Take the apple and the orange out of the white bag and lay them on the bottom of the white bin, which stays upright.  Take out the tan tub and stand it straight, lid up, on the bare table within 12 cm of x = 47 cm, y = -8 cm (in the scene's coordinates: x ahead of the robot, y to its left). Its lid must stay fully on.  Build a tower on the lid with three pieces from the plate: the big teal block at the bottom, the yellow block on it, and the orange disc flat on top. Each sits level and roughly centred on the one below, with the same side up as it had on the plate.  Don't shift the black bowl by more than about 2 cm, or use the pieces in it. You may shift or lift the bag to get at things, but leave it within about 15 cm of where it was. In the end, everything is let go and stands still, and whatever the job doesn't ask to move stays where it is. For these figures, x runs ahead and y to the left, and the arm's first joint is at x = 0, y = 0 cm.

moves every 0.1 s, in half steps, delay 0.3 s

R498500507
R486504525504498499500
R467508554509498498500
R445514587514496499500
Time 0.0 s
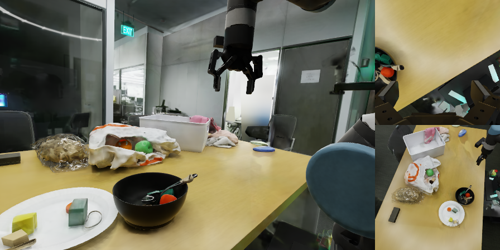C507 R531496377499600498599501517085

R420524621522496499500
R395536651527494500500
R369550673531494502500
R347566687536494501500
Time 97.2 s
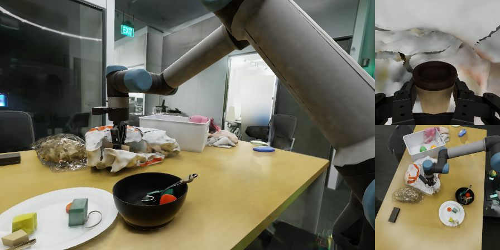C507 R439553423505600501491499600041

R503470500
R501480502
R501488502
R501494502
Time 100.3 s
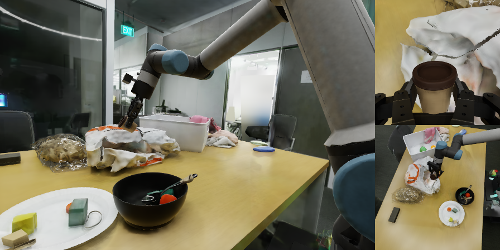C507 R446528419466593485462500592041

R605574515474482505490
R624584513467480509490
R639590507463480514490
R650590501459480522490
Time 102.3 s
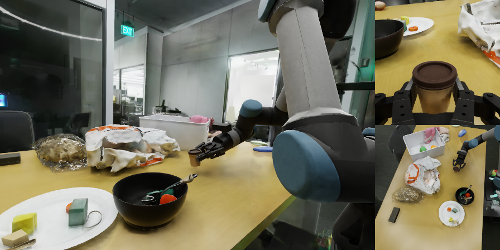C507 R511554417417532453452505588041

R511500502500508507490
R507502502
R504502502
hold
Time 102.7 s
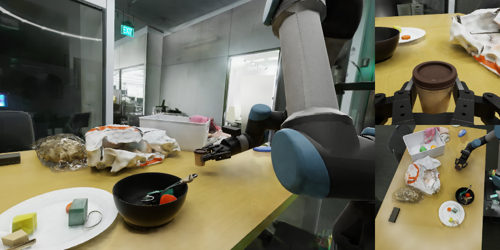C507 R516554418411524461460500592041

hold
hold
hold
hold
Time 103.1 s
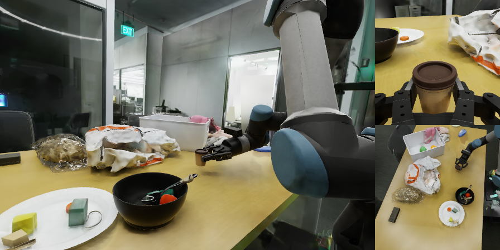C507 R516554418410523463462500592041

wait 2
R499506498
R499510498
R499516498
R499518498
R499518498
R499518498
R499516498
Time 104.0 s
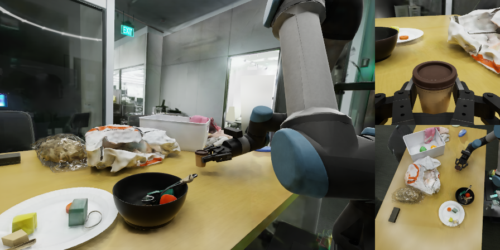C507 R516555418410523463462500592041

R499514498
R499514498
R499512498
R499512498
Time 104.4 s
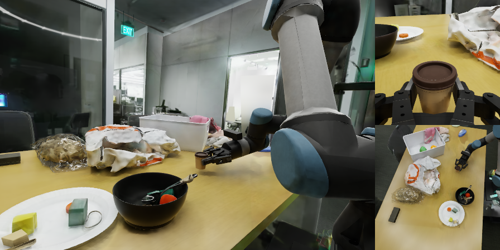C507 R516557418410523463462500592041

R499510498
R499510498
R499508498
R499508498
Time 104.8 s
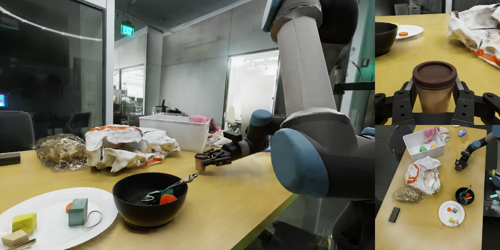C507 R516558418410523463462500592041

R499508498
R499508498
R499508498
R499508498
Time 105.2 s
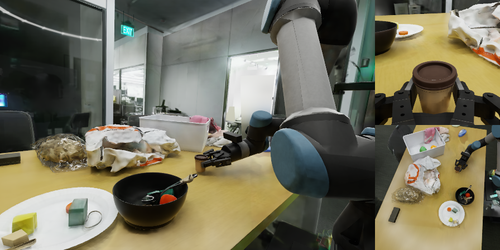C507 R516559418410523463462500592041

R499508498
R499508498
R499506498
R499504498
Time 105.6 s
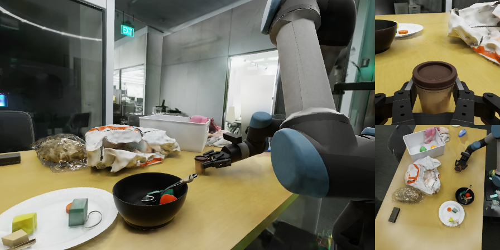C507 R516560418410523463462500592041

hold
hold
hold
R500500500500500500534
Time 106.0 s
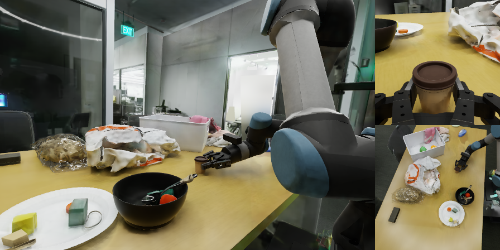C507 R516561418410523463462500592041

R500500500500500500534
R500500500500500500534
R500500500500500500534
R500500500500500500526
R500500500500500500511
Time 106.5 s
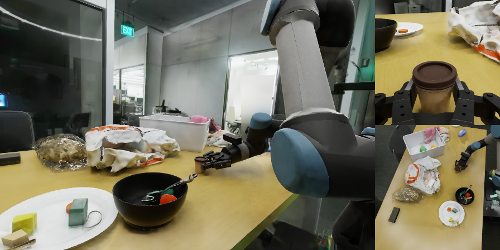C507 R516561418410523463462500592045

hold
hold
hold
hold
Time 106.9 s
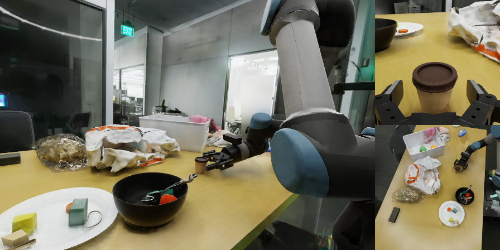C507 R516561418410523463462500592075

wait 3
R500492500505500486500
R500486500511500472500
R500478500516500458500
R501472502522500449500
R502468503524500445500
R502466503526500441500
R505464504526500441500
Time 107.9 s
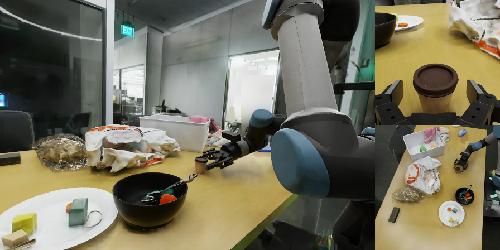C507 R516560418413532463461500592075

R505464504526500441500
R505464504526502441500
R504462505526502441500
R504462505528502440500
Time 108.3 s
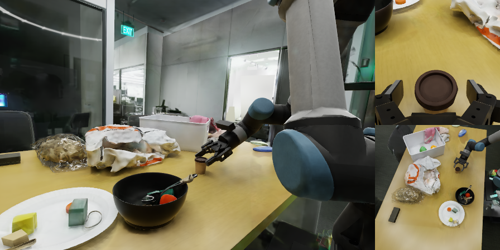C507 R517557418423555467461501592075

R504462505528502440500
R504462505528500440500
R505460506528500440500
R506458508529500441500
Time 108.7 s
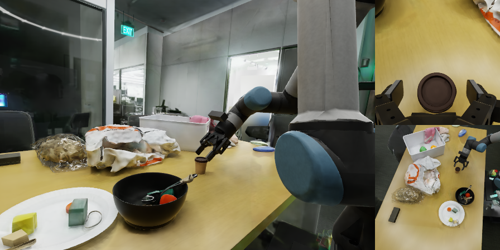C507 R517553418440575474461501592075

R504456509529500441500
R504464509522500456500
R502472509516500471500
R500480507510500483500
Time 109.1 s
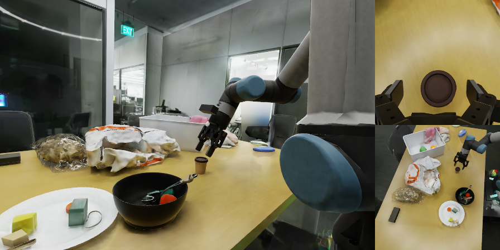C507 R518550418461590482461502592075

R500484507507500492500
R499488506
R499490506
R499492506
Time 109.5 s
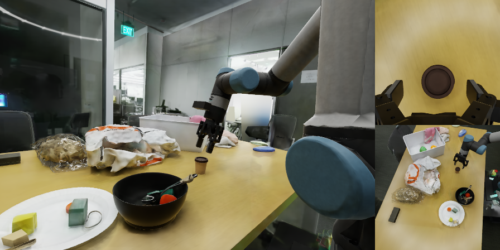C507 R518547418475596488461501592075

R498494504
R500496503
hold
hold
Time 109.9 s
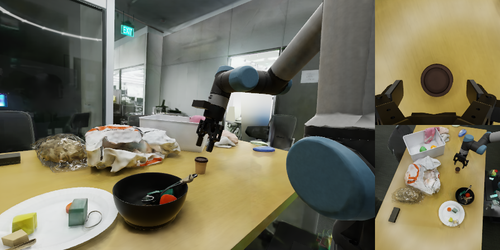C507 R518546418476597490461500592075

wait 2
R492502496500496500500
R468502486500484497500
R432500468504466495500
R387500444507444492500
R343500412510422490500
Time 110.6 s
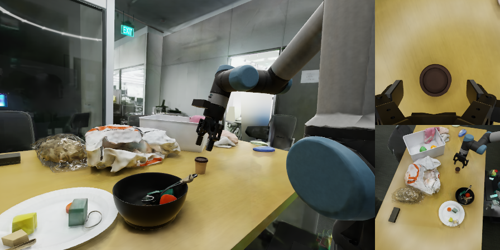C507 R518545419476597490461499592075

R306500377515402489500
R277502341518386487500
R322502365515408489500
R313504337516400491500
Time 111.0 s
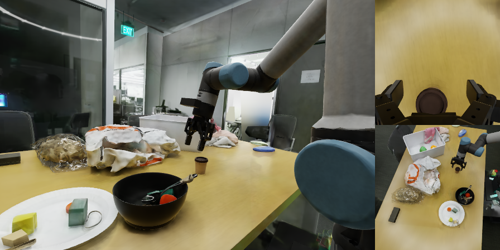C507 R506545413481597489443498582075

R312504308517394490500
R353504340514414492500
R347504309514406492500
R351506287517404493500
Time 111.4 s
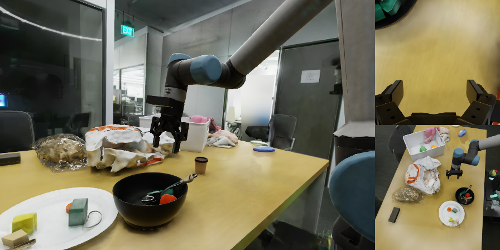C507 R479544394490599490412496547075

R385506326512424493500
R389506308514422495500
R403508311514426495500
R416508318511430495500
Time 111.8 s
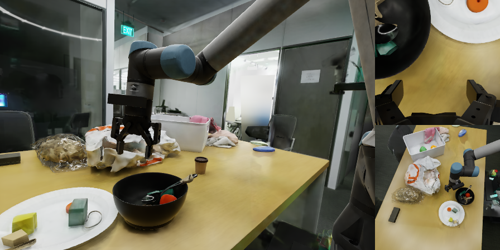C507 R463544374496600493401497514075

R436508349509442496500
R457508395505460496500
R477506435503476498500
R490506465502488499500
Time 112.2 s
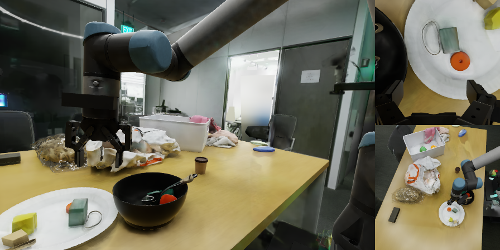C507 R450544352499600498401498483075

R497506482502494499500
R498506491
R499506496
R500506497
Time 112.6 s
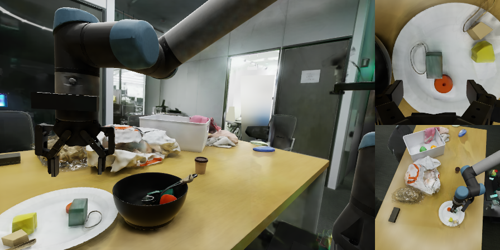C507 R446544342499600500405499470075

R500504500
R500504500
hold
hold
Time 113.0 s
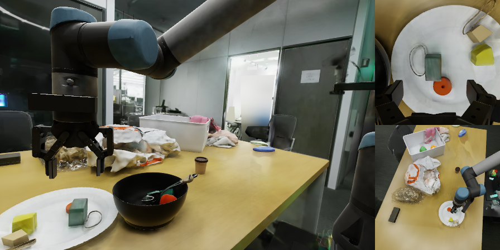C507 R446545342500600500405500469075

hold
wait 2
R503510500500500500471
R503522500500500500471
R504534499499500498471
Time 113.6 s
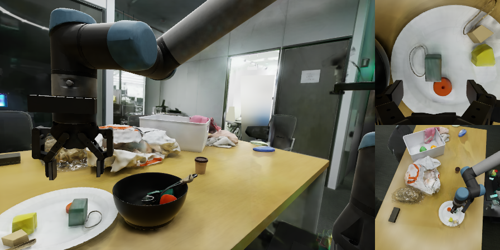C507 R446545342500600500405500469075

R506544498
R509548498499500498487
R509548498
R509542498
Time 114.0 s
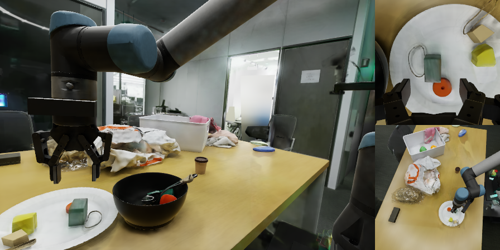C507 R446547342500600500405500469052

R507538500
R507536500
R504534499
R504534499
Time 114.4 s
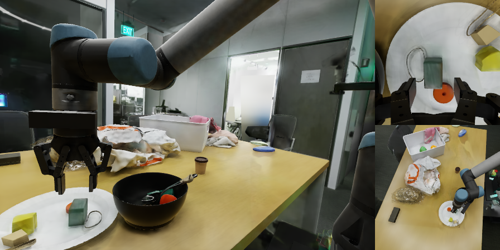C507 R446552341500600500405500469046

R504532499
R504530499
R506528498
R507524500
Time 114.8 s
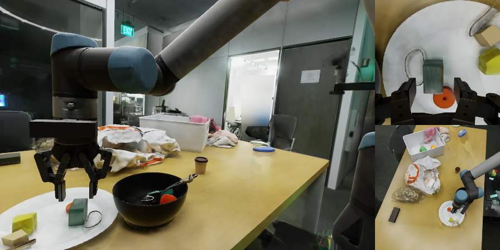C507 R446556341500600500405500469046

R507522500
R504520499
R504520499
R504518499
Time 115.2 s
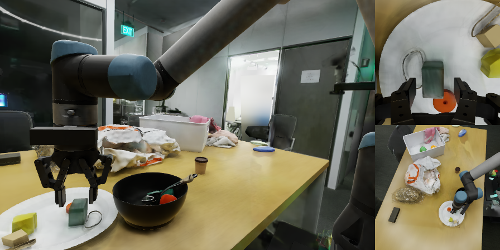C507 R446558341500600500405500469046

R504518499
R504516499
R504514499
R507514500
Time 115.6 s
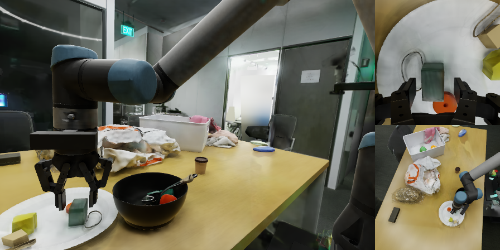C507 R446560341500600500405500469046

R507514500
R507514500
R504512499
R504512499
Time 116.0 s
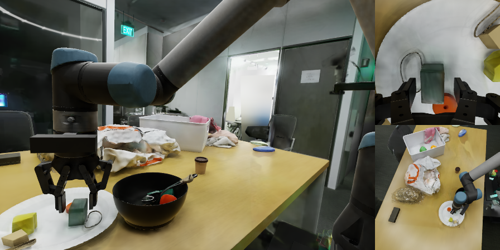C507 R446562341500600500405500469046

R504512499
R504512499
R504512499
R504512499
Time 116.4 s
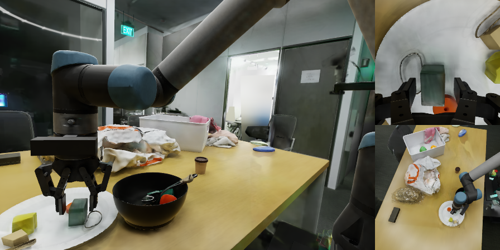C507 R446563341500600500405500469046

R507510500
R507508500
R507508500
R504506499
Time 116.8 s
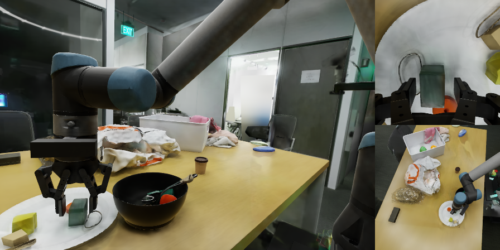C507 R446563341500600500405500469046

R504506499
R504504499
R503504500
hold
hold
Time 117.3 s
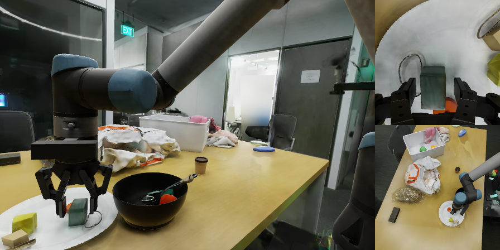C507 R446564341500600500405500469046

hold
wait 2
R500498500500500500460
R500498500500500500460
R500498500500500500460
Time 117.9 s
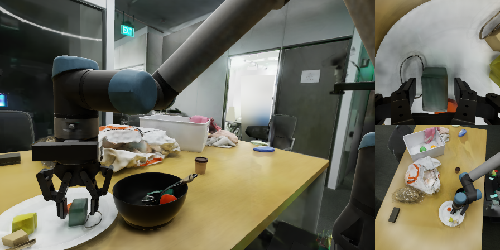C507 R447565341500600500405500469046

hold
R500498500500500500470
R500498500500500500472
R500498500500500500472
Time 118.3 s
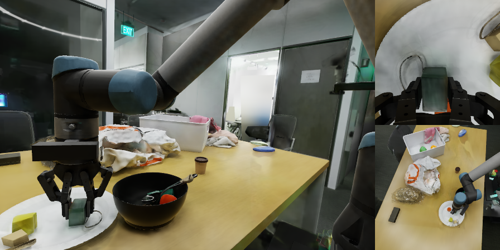C507 R447565341500600500405500469029

R500498500500500500472
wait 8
R496458501
R496382501
R498342501
R500360500
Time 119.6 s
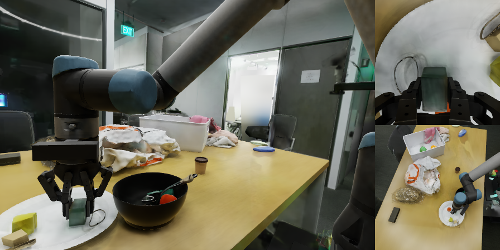C507 R447564341500600500405500469028

R502398499
R502442499
R502472499
R502490499
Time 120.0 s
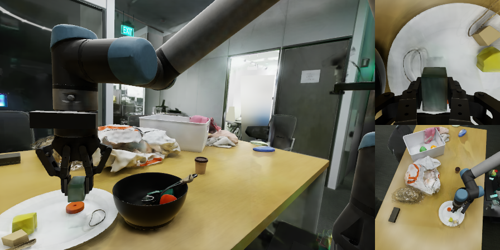C507 R447550341500600500405500469028

hold
R500508500
R500512500
R500512500
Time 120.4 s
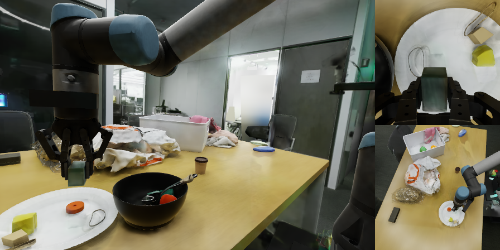C507 R447543341500600500405500469028

R500512500
R502512499
R502510499
R502506499
